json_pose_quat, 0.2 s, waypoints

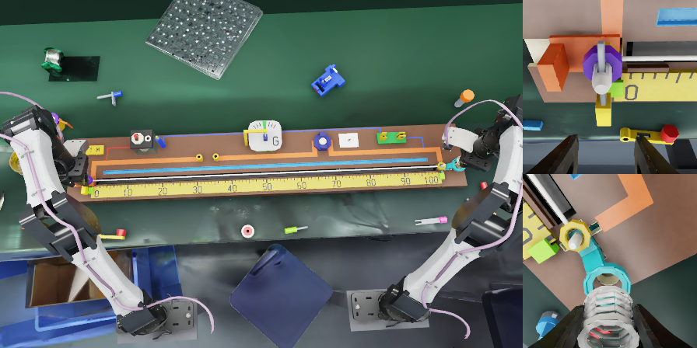R 374 -556 91, 1 -3 -100, 86 -51 2, 30. L 357 507 102, -28 0 -96, -2 -100 1, 33. Camera 81 24 1084, 27 -1 -96, -5 -100 0
{"right": {"position": [0.374, -0.556, 0.091], "rotation": [0.012, 0.870, 0.493, -0.004], "gripper": 0.030}, "left": {"position": [0.357, 0.507, 0.102], "rotation": [0.002, 0.990, -0.012, -0.141], "gripper": 0.033}}

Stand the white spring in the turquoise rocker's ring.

{"right": {"position": [0.372, -0.560, 0.079], "rotation": [0.009, 0.867, 0.498, -0.007], "gripper": 0.000}, "left": {"rotation": [0.002, 0.990, -0.011, -0.140]}}
